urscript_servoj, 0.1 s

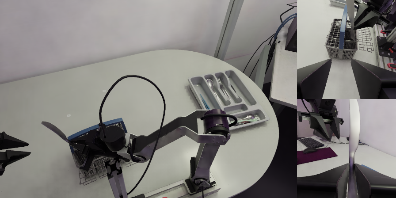R joints 65 91 39 41 9 -3, 220 108 224, 55 81 -19, 83 -55 9, 11. L joints 25 84 71 -92 46 107, 234 251 248, 14 -71 -69, -98 -20 1, 39. Camera -213 -5 867, 62 -23 -75, -34 -94 0
servoj([1.1409, 1.5874, 0.6858, 0.7209, 0.1541, -0.0579]) # right
rq_move(224) # right
servoj([0.4293, 1.4612, 1.2477, -1.6067, 0.7946, 1.8644]) # left
rq_move(144) # left

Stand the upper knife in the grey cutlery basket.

servoj([1.1519, 1.6190, 0.7084, 0.7675, 0.1672, -0.0695]) # right
rq_move(255) # right
rq_move(140) # left
